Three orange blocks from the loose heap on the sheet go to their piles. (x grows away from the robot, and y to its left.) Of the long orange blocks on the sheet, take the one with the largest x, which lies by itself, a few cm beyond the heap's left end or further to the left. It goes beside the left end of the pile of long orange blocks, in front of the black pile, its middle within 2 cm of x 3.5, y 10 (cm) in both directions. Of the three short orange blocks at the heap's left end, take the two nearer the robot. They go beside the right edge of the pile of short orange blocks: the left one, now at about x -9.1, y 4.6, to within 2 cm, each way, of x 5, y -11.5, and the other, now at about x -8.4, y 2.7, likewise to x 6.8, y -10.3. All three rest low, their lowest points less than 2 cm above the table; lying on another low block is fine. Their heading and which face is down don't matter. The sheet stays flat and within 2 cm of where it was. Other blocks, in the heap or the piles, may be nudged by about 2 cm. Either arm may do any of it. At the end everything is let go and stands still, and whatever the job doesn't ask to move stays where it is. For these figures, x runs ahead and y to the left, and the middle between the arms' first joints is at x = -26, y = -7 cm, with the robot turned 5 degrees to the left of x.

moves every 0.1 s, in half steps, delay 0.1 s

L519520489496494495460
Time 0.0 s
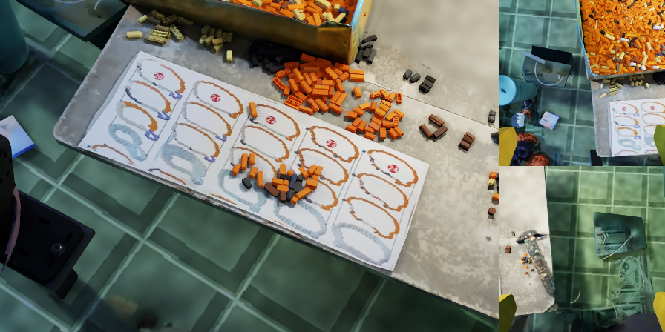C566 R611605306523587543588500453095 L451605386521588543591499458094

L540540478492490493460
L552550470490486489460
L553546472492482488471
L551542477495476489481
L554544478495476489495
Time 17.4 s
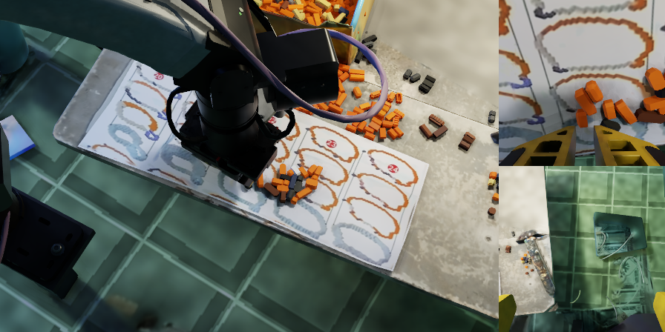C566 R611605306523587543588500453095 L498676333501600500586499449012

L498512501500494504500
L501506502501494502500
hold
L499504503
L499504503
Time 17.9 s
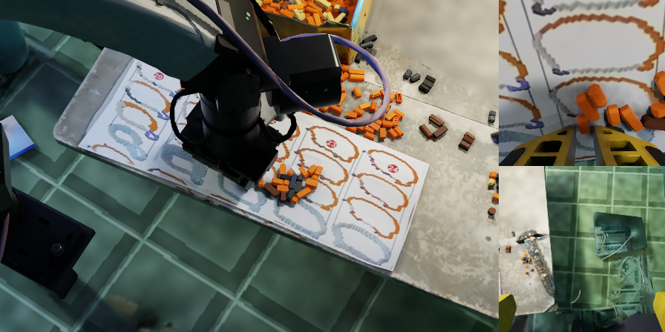C566 R611605306523587543588500453095 L497677333500600499586500449012

L498504501
hold
hold
hold
hold
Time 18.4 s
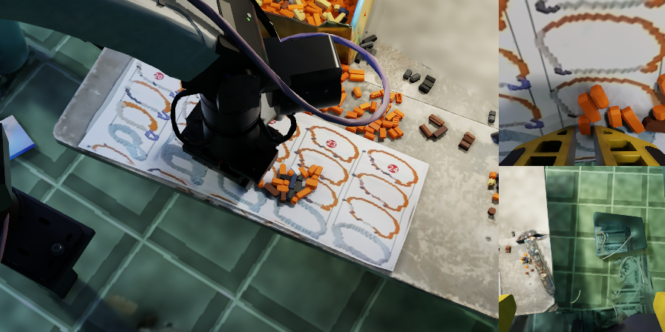C566 R611605306523587543588500453095 L497678333500600499587500451012

L501502502500500500494
L499502503500500500494
L499486503502500495500
L501472502503500488500
L504456503504500480500
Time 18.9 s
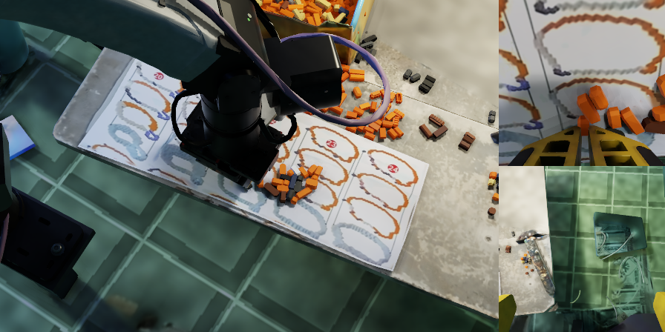C566 R611605306523587543588500453095 L497678333500600499587500451004

L508440503506500475500
L505454502504500480500
L501476502502500490500
L493494499
L491498500
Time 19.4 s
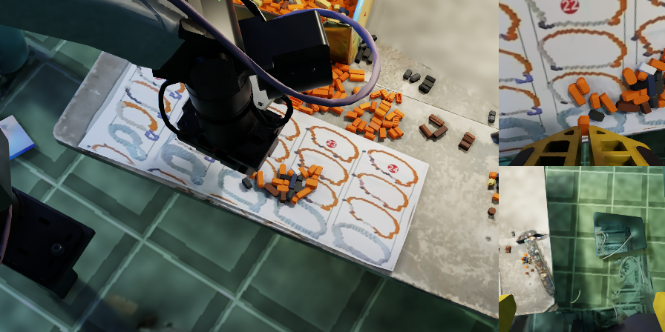C566 R611605306523587543588500453095 L499670334511599502587491451004

L490498498
L490498498
L491498500
L494496501
L498494501
L500496500
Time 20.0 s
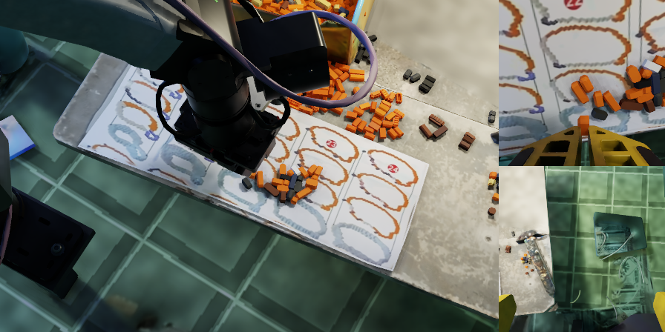C566 R611605306523587543588500453095 L499670333511599502587491451004

hold
hold
hold
L520498504502516504500
L541494507503532505500
L563492510504544507500
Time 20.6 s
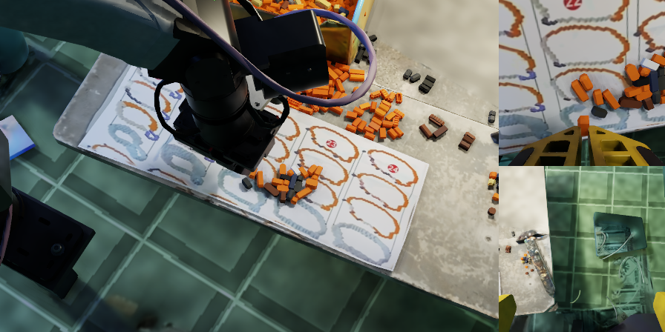C566 R611605306523587543588500453095 L499669334509600501585493448004

L573492513504552507500
L571494512502556508500
L564496509503558510500
L562500508503558510500
L561502506503558510500
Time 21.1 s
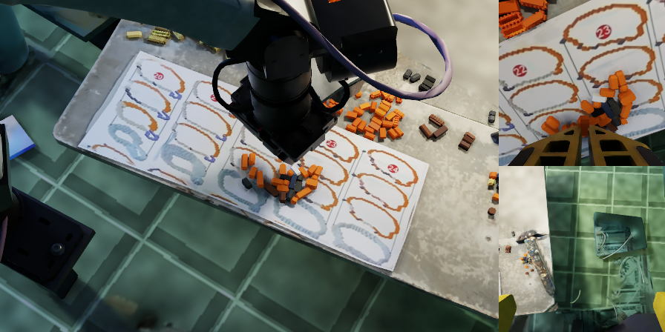C566 R611605306523587543588500453095 L515667337508600501566496425004

L561504506503558510500
L562504508502558508500
L562506508502560508500
L562508508502560508500
L563510507501560506500
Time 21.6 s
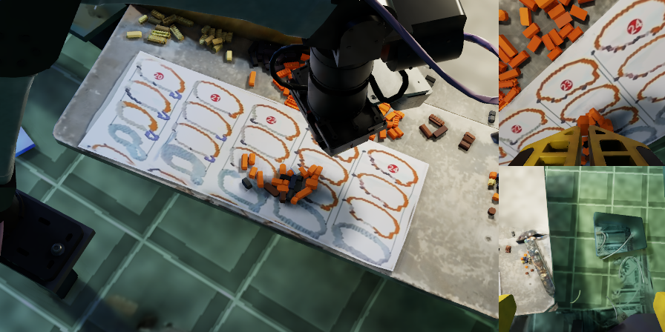C566 R611605306523587543588500453095 L527666339506600500541498409004

L563514505503558505500
L560516504503558505500
L560520504503558505500
L563526505503560505500
L558530505501558506500
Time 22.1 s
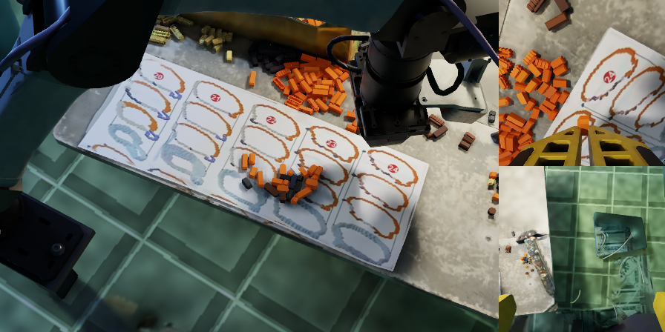C566 R611605306523587543588500453095 L540666341506600501509500400004

L538528501501544506500
L528536498500540509500
L521538497500536509500
L528540498499536507500
L522540496499530507500
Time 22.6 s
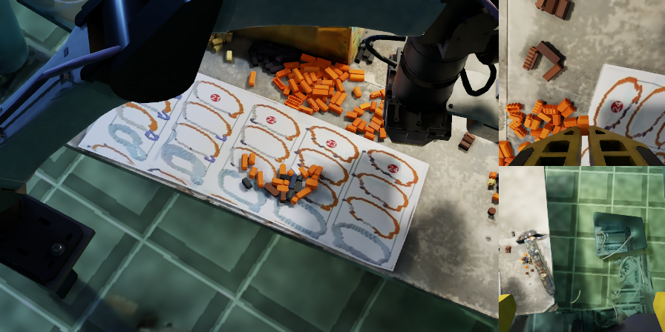C566 R611605306523587543588500453095 L548670343504600500484501401004

L515538495499522507500
L508534494499514507500
L507536492496510506500
L507536492496510506500
L510538493496508506500
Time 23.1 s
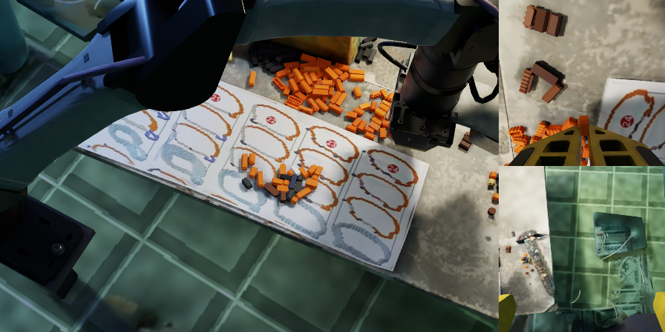C566 R611605306523587543588500453095 L550674343501600501475501403004

L508538494496508506500
L507532492497506504500
L505526491497506504500
L505522491
L505522493
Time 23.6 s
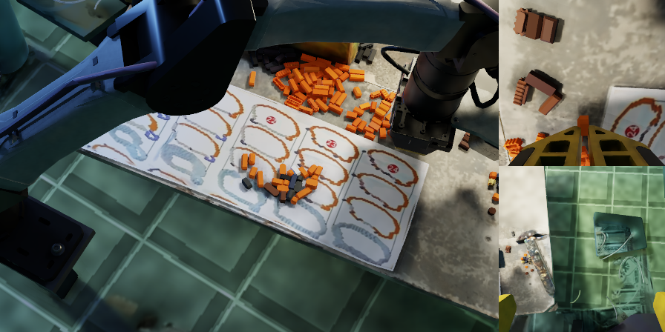C566 R611605306523587543588500453095 L550676343500600500473500404004

L505522493
L505522493
L505520491
L504512494
L505502496
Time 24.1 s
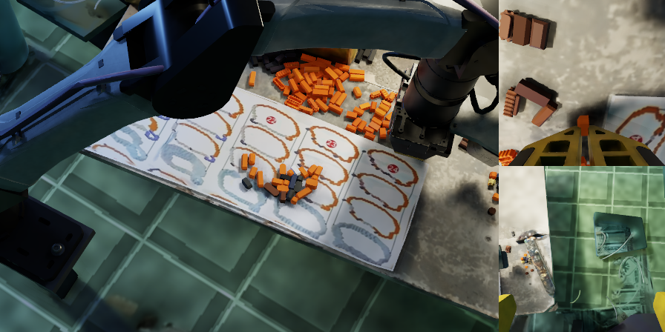C566 R611605306523587543588500453095 L550678343498600500472500404004

L503500496
hold
hold
hold
hold
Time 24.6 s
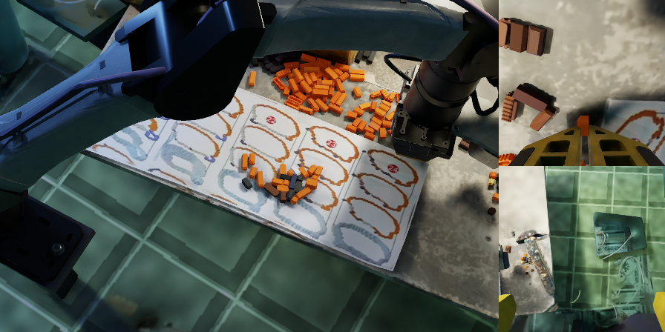C566 R611605306523587543588500453095 L551678343499600500471499404004

L500500500500498500509
L500500500500498500509
L503488501501498497506
L505476502501498493500
L510454502503498488500
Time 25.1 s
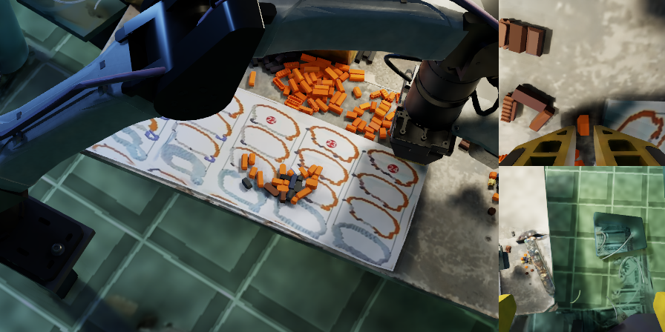C566 R611605306523587543588500453095 L551678342499600499471499404012

L512432503503500483500
L485420501504512485516
L456412497504526485516
L431418496505536488508
L430430498505542487500
L462450505505532487500
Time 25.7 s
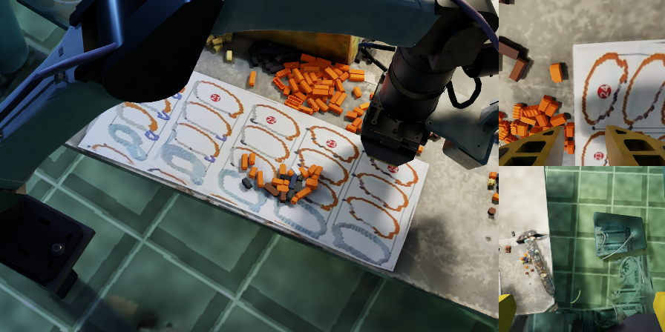C566 R611605306523587543588500453095 L539670340499600499458499409027

L461468506505532487500
L452476506505534487500
L454476507504526489500
L453470509505530487500
L453472509506534484500
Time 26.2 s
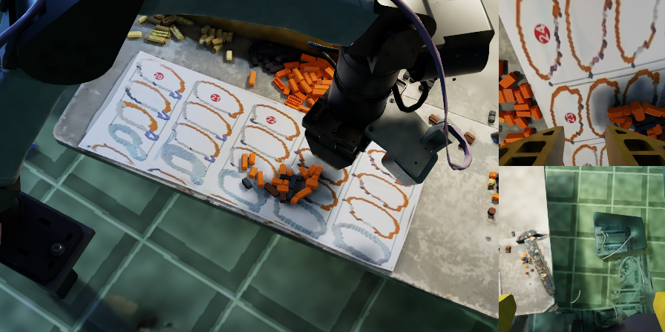C566 R611605306523587543588500453095 L529670338498600499442498418027

L459478507505526487500
L453482503505530488500
L450488502505534487500
L458490505505526488500
L457488503505528488500
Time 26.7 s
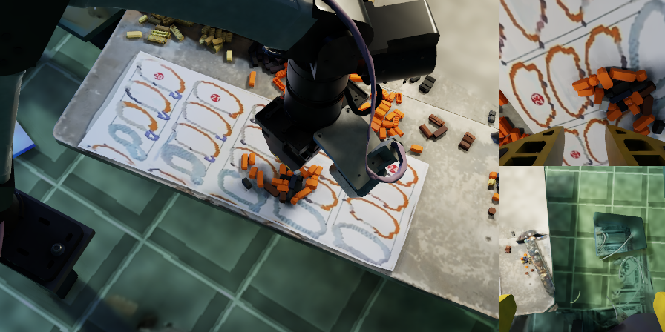C566 R611605306523587543588500453095 L515671336499600499426498432027

L467490505505528487500
L458496500505528488500
L473490504504520489500
L482490504504518489500
L487492504504516489500
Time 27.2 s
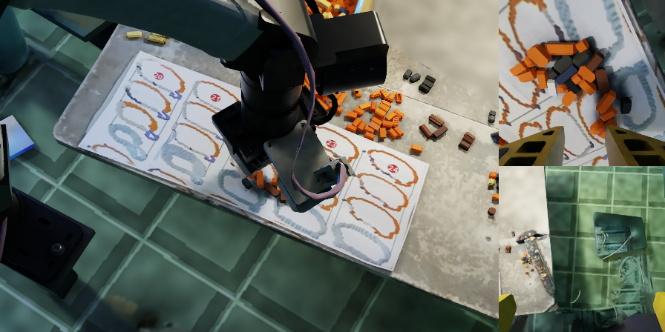C566 R611605306523587543588500453095 L508672335501600500417501444027

L481494502504514489500
L480492501503512492500
L487490502505512491500
L489490501504510489500
L487492502503510492500
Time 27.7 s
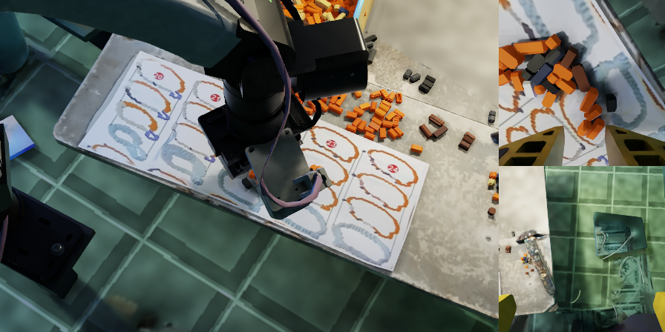C566 R611605306523587543588500453095 L504674334502600500413502451027

L485492501503510492500
L492490502503508492500
L496488502503506492500
L502486504503502492500
L502486504503500492500
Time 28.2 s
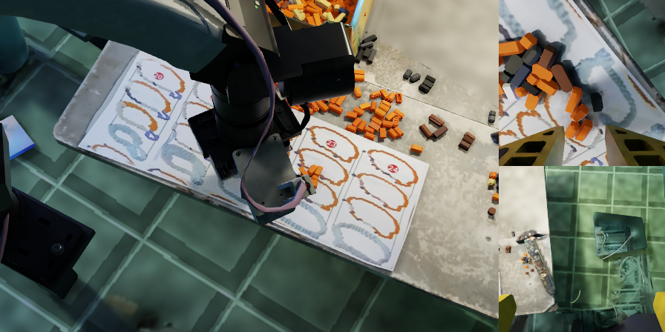C566 R611605306523587543588500453095 L502675334502600500411502455027

L500486504503500492500
L500486504503500492500
L500488504502500495500
L502492504
hold
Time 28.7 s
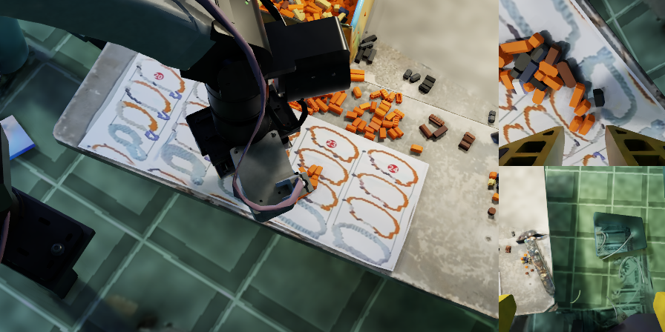C566 R611605306523587543588500453095 L502673334506600501410505456027

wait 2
L499508503499502503500
L501514502500504504500
L501520502499506507500
L501526502498506510500
L501524502498506510500
